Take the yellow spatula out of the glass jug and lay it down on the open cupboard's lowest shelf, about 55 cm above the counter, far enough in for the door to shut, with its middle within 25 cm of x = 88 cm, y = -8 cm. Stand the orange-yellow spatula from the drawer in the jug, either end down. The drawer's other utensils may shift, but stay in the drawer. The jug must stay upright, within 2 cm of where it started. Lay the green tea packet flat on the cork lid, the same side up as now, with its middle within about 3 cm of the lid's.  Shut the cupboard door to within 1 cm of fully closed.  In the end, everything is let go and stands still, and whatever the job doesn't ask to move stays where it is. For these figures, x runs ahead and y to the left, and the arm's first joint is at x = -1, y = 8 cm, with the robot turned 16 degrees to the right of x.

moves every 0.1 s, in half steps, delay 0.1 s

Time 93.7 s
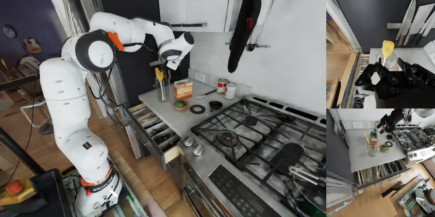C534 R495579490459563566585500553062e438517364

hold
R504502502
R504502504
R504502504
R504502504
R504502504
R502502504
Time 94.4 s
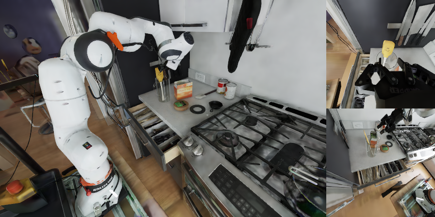C534 R494579490459563566585500553062e437516363

hold
hold
hold
hold
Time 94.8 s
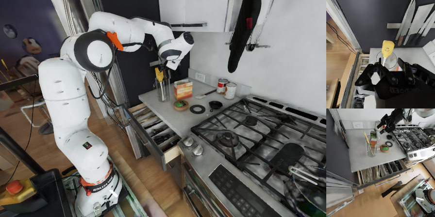C534 R495579490460563566585500552062e437516363

hold
hold
hold
hold
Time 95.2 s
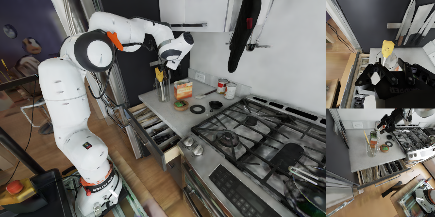C534 R495579490460563566585500552062e437516363

hold
hold
hold
hold
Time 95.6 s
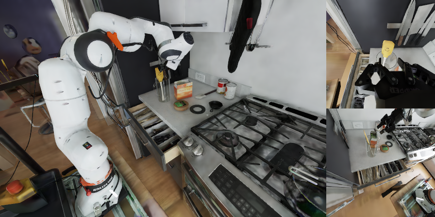C534 R495579490460563566585500552062e437516363

hold
hold
hold
hold
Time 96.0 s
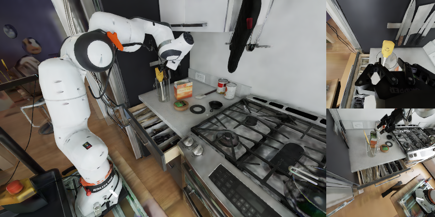C534 R495579490460563566585500552062e437516363

done
